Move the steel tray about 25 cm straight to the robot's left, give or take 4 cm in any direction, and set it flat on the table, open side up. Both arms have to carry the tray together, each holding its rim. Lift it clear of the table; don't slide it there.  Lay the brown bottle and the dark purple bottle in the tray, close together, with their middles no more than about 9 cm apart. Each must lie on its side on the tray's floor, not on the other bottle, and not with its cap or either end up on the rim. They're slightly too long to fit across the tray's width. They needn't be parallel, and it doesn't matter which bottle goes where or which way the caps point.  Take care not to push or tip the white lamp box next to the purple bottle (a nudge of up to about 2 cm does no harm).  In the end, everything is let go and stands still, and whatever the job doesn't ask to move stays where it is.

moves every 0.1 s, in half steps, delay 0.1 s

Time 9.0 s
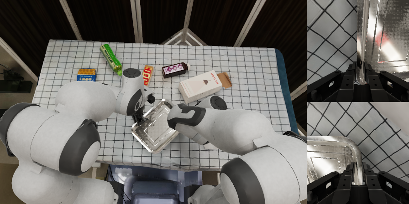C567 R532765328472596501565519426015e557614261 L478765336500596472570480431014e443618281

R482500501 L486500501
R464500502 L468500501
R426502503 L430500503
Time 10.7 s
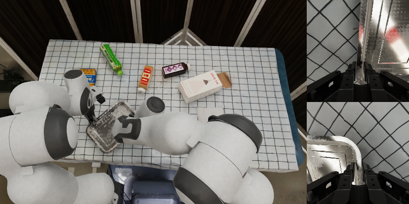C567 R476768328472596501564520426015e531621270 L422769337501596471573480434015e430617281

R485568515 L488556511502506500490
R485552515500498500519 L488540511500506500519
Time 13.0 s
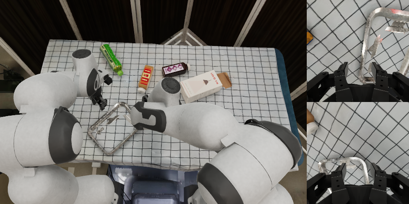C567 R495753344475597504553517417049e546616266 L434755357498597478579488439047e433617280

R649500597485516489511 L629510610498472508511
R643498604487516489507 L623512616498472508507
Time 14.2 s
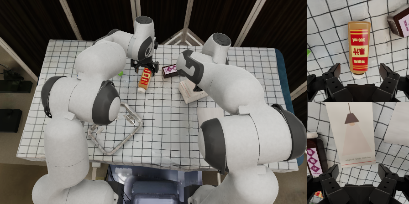C567 R545746380484599500524503403076e550620280 L488760402497598482596498472076e449642314

R506524504494488494500 L491508522496502506500
R506522504494488496500 L489496515496502506500
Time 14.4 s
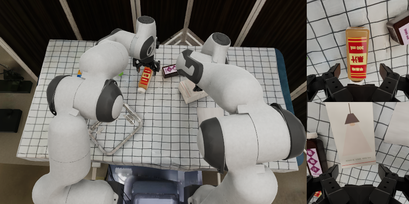C567 R545746380484599499524503403076e549620281 L489763404497598482596497473076e450645317

R506522504494488496500 L488492511498502506500
R506522504494488496500 L490494506498504506500
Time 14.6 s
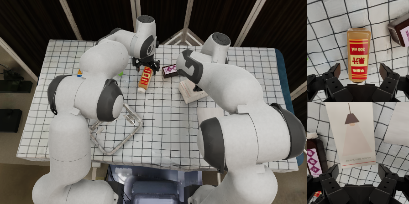C567 R545746380484599499524503403076e549620281 L489763405497598481596497473076e450646317

R506522504494488496500 L490496504498504506500
R506522504494488496500 L490498502498504506500
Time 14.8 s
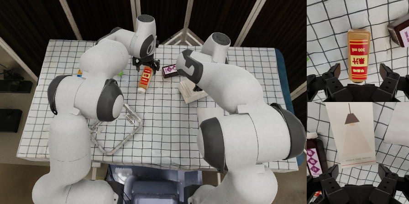C567 R545746380484599499524503403076e549620281 L489762405497598482596498473076e450646317

R506520506496488496500 L490498502498504506500
R506518504496488496500 L490498502498504506500
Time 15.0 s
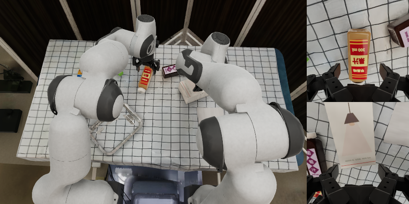C567 R545747380485599498524502403076e549621282 L489762405497598482596498473076e450646317

R506516504498488496500 L490498502498504506500
R506514502498488496500 L490498502498504506500
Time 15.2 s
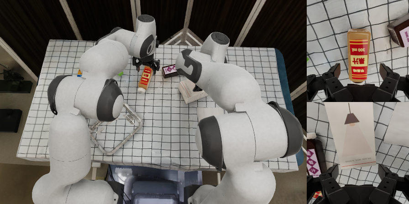C567 R545747380485599498524501403076e549621282 L489762405497598481596498473076e450646317

R506514502498488498500 L492498504
R506514502498488498500 L496500504
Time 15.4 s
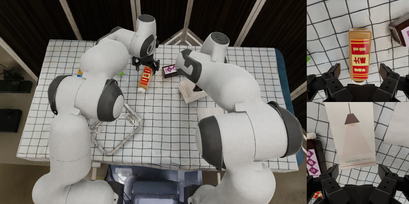C567 R545747380485599498524501403076e549621282 L488762405496598481596499472076e451646317

R506514502498490498500 L498502504
R506514502498490498500
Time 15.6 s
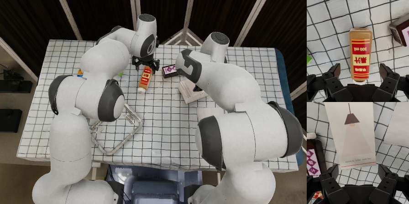C567 R545747380485599498524501403076e549621282 L488762405495598481596500472076e451646317

R504514502498490498500
R504514502498490498500
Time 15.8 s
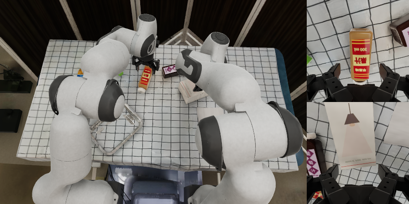C567 R545747380485599498524501403076e549621282 L488762405494598481596500472076e451647317

R506514502498490498500
R506514502498490498500
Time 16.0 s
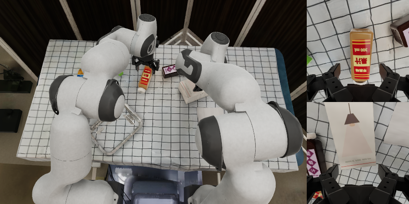C567 R545747380485599498524501403076e549621282 L488762406494598481596500472076e451647317

R504514502498490498500
R504514502498490498500
R506514502498490498500 L502522494
R506514502498490498500 L501546488500504500500
R504514502498490498500 L501566486
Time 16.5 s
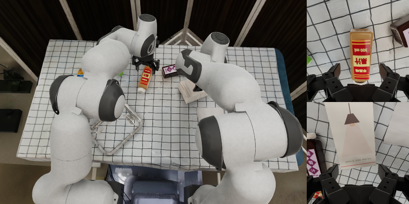C567 R545747380485599498524501403076e549621282 L488763405494598480596500472076e451648318

R504514502498490498500 L499576486
R504514502498490498500 L499570488
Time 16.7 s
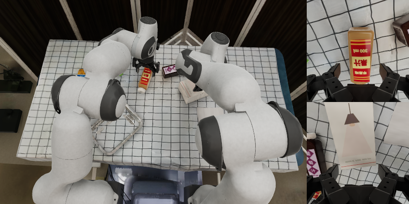C567 R545747380485599498524501403076e549621282 L488767404493598479596501471076e452649319

R506514502498490498500 L498556490
R506514502498490498500 L498534494504500498460
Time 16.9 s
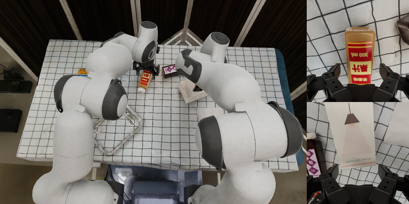C567 R545747380485599498524501403076e549621282 L488773403493597479596501471076e452651320

R504512502498490498500 L500514498506500498460
R504510504498490498500 L500504500506500498460
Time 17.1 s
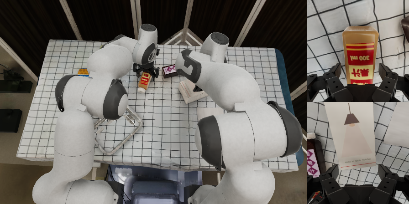C567 R545748380486599497525501403076e549621282 L487776403493597478596500471068e453653321

R504508504498490498500 L500500502506500498460
R504508502498492498500 L500500500506500498460
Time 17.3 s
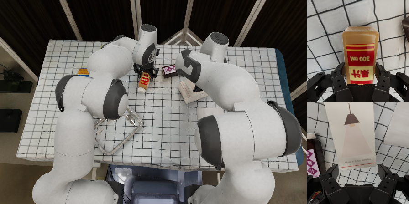C567 R545748380486599497525501403076e548621283 L487776403493597479596501471050e453653321

R504508502498492498500 L500500500506500498460
R504508502498492498500 L500500500506500498460
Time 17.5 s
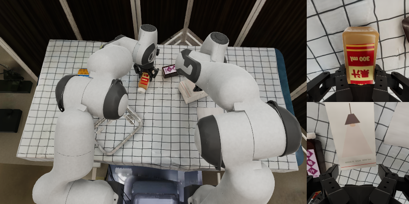C567 R545748380486599497525501403076e548621283 L487776403493597479596501471043e453653321

R504508502498492498500 L500500500506500498460
R504508502498492498500 L500500500506500498460
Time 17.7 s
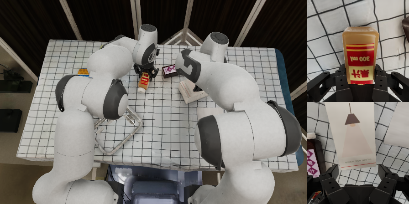C567 R545748380486599497525501403076e548621283 L487776403493597479596501471043e453653321

R504508500498492498500
R504510500498492498500
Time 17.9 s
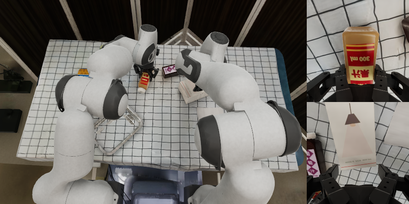C567 R545748380486599497526501403076e548621283 L487776403493598479596501471043e453652321

R504508502498492498500
R504508502500494498500
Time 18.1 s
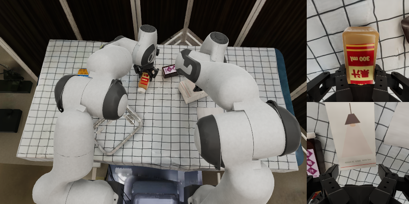C567 R545748380486599497526500404076e548622283 L487776403494598481596500471043e452652320

R504506502500494500500 L500478500
R504504502 L500452500
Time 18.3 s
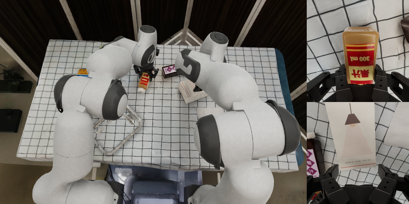C567 R545748380486599496527500404076e548622283 L487775403494598481596500471043e452651320

R504504502 L498420494
R504504502 L493388486
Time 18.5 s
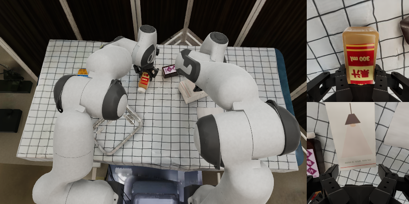C567 R545748380486599496527500404076e548622283 L488774403494598482596500471043e452650319

R504504502 L480386461
R504504502 L469394433492500500490
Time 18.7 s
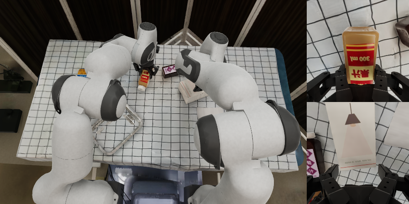C567 R545748380486599496527500404076e548622283 L488769404494599484596501470043e452647317

R502504502 L471424433490500500490
R502504500 L477450443490500498490
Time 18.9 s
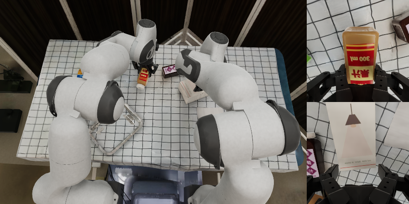C567 R546748380486599496528500404076e548622283 L486763402494599485595502470043e451643314

L486468461490500498490
L493478472490500496490
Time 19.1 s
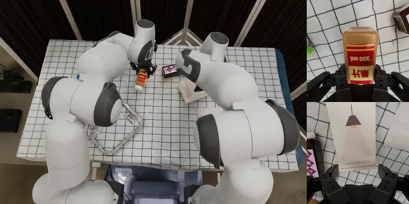C567 R546749381486599496529500404076e548622284 L484760399493599485595502470043e450639311

L497480482490500496490
R496500500 L499480486492500496490
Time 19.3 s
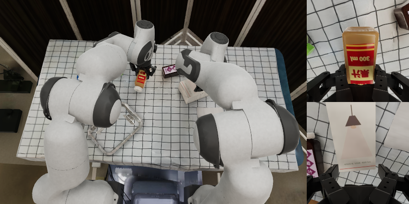C567 R546749380487599496529500404076e548622284 L484760398492598484595503470043e450639311

R496500500 L499478488492500496490
L502476490492500496490
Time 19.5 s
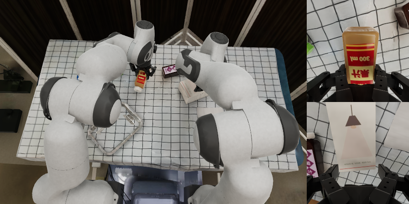C567 R546749380487599496529500404076e548622284 L484761397492598484595503470043e450639311

L502476490492500496490
L502476490492500496490
L502476490492500496490
L502476490492500496490
L500478490492500496490
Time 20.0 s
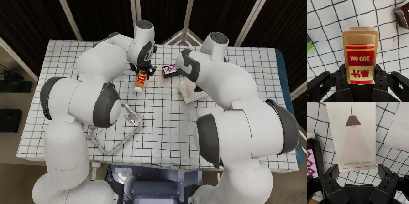C567 R546749380487599496529500404076e548622284 L484760397493598484596502470043e450639311

L500482494494500498490
L502488498
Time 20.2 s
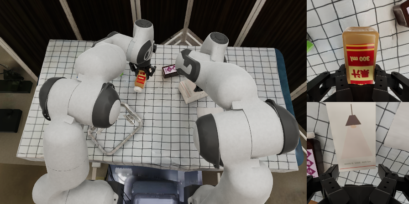C567 R546749380486599496529500404076e548622284 L484759396494598482596501471043e449638310

L504494498
L504498498
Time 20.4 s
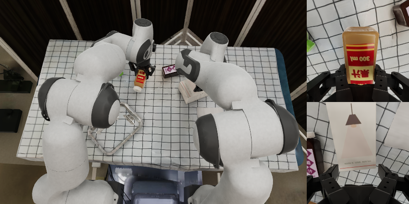C567 R546749380486599496529500404076e548622284 L483758396494598482596501471043e449638310

L504498498
L504498498
L504498498
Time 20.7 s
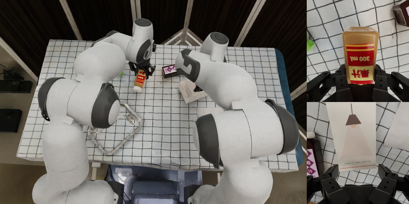C567 R546749380486599496529500404076e548622284 L483758396494598482596501471043e449638310

L504498500
L504500500
